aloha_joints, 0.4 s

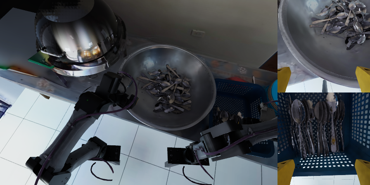R joints -74 83 79 -79 -11 -60, 101 -479 187, 22 -6 -97, -25 -97 0, 85. L joints -29 58 64 -56 1 1, 235 96 246, 56 -33 -76, -51 -86 0, 93. Camera -102 12 909, 46 3 -89, 4 -100 -1
[-0.502, 1.005, 1.114, -0.971, 0.017, 0.018, 1.00, -1.295, 1.451, 1.376, -1.374, -0.194, -1.040, 0.91]

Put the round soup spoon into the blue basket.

[-0.502, 1.005, 1.114, -0.971, 0.017, 0.018, 1.00, -1.316, 1.434, 1.488, -1.491, -0.274, -1.075, 1.00]
